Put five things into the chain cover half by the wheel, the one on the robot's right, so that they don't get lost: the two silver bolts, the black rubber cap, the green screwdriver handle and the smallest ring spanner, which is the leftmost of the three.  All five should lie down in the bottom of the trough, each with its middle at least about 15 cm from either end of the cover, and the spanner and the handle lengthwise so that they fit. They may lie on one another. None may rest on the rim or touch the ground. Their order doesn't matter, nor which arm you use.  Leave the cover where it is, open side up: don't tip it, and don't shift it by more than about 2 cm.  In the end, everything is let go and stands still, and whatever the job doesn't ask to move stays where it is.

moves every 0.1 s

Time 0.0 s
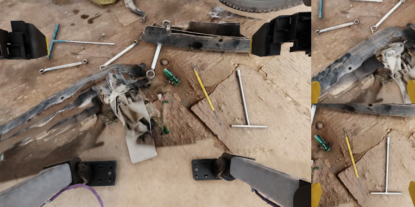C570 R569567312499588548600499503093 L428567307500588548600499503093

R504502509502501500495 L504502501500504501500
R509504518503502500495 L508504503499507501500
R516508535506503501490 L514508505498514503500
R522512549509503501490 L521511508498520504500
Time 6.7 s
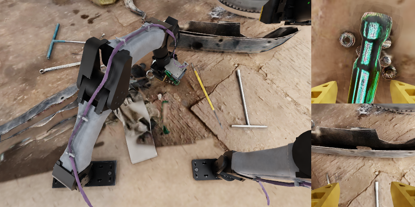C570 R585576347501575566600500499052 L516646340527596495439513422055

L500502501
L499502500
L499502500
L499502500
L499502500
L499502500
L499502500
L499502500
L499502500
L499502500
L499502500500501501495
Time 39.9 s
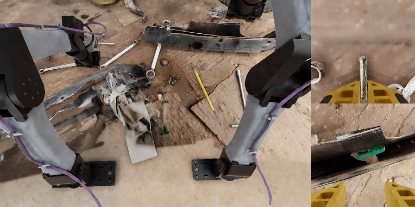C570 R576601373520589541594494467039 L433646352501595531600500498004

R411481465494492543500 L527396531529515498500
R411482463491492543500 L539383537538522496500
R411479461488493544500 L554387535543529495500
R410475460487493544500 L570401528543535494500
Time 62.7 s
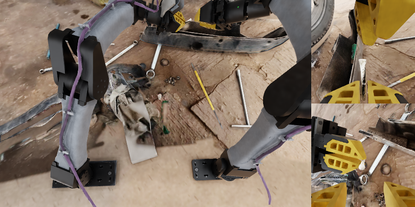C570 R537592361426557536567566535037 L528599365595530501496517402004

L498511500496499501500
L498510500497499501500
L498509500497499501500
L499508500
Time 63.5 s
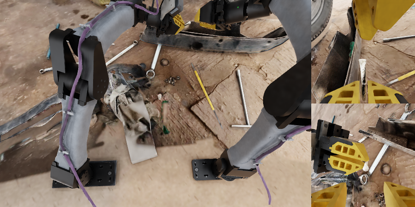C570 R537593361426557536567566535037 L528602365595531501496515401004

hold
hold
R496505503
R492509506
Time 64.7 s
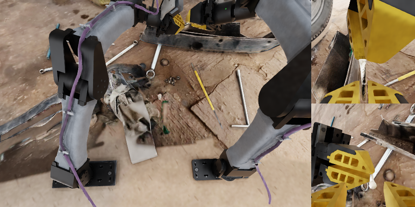C570 R530595364426557537567565535037 L528602365595531501496514401004

R497515507
R498515506
R497515506498500500495
R497514506498500500495
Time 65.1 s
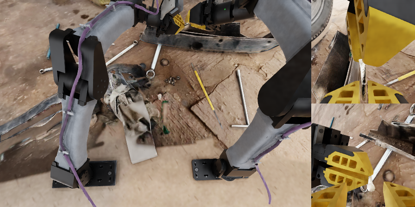C570 R530597365426557537567565535034 L528602365595531501496515401004

R498512505499500500490
R498507503499499500490
R499502501500499500490
R499499501501500500490
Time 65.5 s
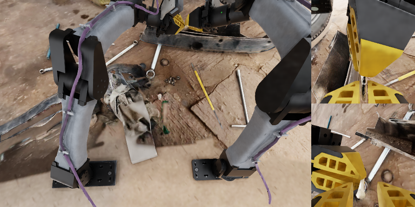C570 R530600365426557536567566534020 L528602365595531501496515401004

R499496500501500500490
R499496500501500500490
R500496500501500500492
R502497499500500500494
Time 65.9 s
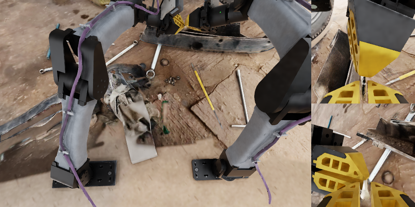C570 R529600366426557536567565535007 L528602365595532502497515401004

R503497499500500500495 L501499498
R503497499500500500495 L501499498
R502497499500500500495 L501499498
R502497499500500500505 L500499498
R501497499 L500499498
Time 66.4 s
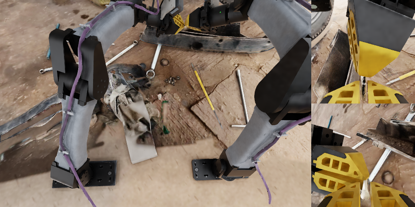C570 R529600366426557536567565535007 L528602365595532502497515401004

R501498499 L500499498
R500497499 L501499498
R500498499 L501499498
R500498499 L500499499
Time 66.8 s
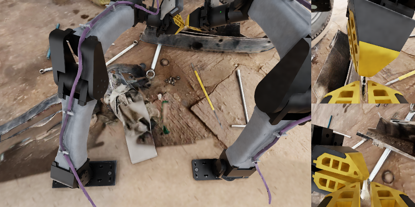C570 R529600365426557536567565534007 L528602365595531502497514401004

hold
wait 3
L501500499500501500517
L501500499500501500517
L500500500500500500511
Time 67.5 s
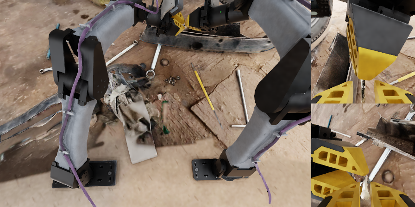C570 R529600365426557535567565534007 L528600364596530500496515401019

L499505501
L499506502
L499506501
L490505502
L480504502
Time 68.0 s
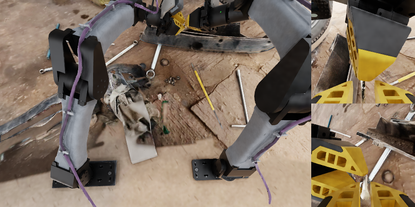C570 R529600365426557535567565535007 L528600364596529500495516401019

R507496500500501499500 L465503500495496504500
R514494501500502497500 L450502498489492505500
R521499511499504492500 L445501494481486508500
R527507522499507487500 L448491490477482509500
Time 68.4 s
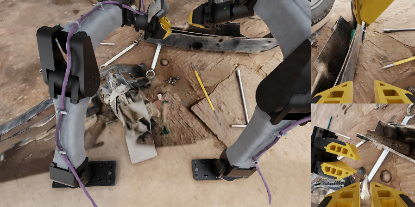C570 R532595367428558538569562536007 L515607366594535504503504400019

R530522533497510481500 L456480489476478510500
R532540536492511478500 L461477489474475510500
R531547532490511478500 L461483490472473511500
R530544526490511479500 L457491492470471511500
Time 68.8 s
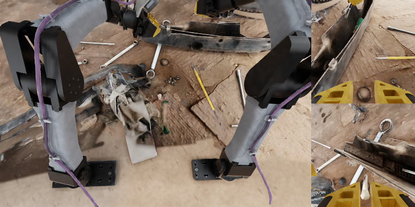C570 R539599379442569544582550530007 L504603364589544514524483404019

R525536516491509483500 L454497492468469511505
R520528512493507486500 L453499490468468510505
R515525507493505489500 L454497489469467510500
R512525505493504491500 L455495488470466509500
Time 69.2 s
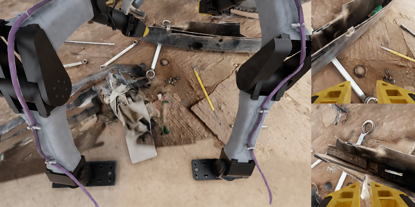C570 R544601384452575546588541525007 L492605363579557523550461423024

R509525502493503494500 L455494488471466509500
R507525499493503495500 L453494487471465509500
R506523499494503496500 L452496487472464508500
R505521500495502496500 L451496486473463508500
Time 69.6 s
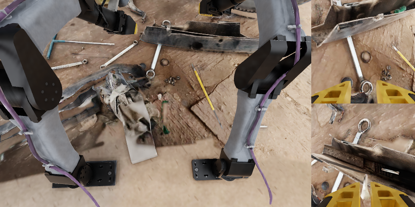C570 R545602384454577545589539523007 L480606362567569528572449454024

R505521500495502497500 L451495485474463508505
R505521500495502497500 L451494484475462508505
R504520500495502497500 L451494483476462509500
R503518500496501498500 L450492484477461509500
